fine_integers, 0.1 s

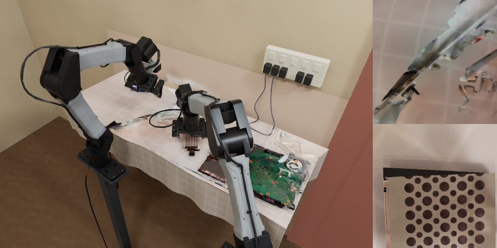R 289 126 35, 26 22 -94, 62 -79 -1, 91. L 291 345 147, 39 11 -91, 26 -97 0, 98. Camera -347 -379 783, 59 49 -64, 64 -77 0
28912,12612,3469,-28116,-9675,-4939,9089,29136,34500,14682,-29951,-3940,-6326,9777

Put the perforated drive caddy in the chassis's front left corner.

28733,12249,1240,-28274,-9711,-4731,9190,29142,34518,14666,-29956,-3948,-6342,9794
